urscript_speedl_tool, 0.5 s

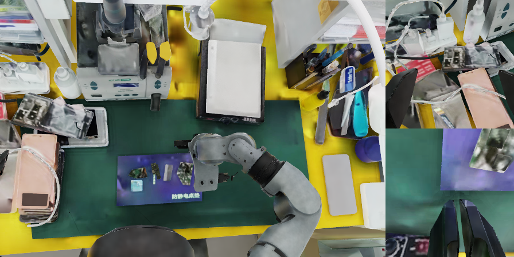R 134 825 110, -1 99 13, -100 0 -6, 4. L -270 662 84, 28 56 78, 94 1 -34, 82. Camera 846, 15 97 18, 99 -15 0

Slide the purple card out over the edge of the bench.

speedl(in_tool([0.004, 0.019, 0.032, -0.01, -0.01, 0.01]), a=5) # right
rq_move(240) # right
speedl(in_tool([0.000, 0.000, 0.000, 0.00, 0.00, 0.00]), a=5) # left
rq_move(0) # left
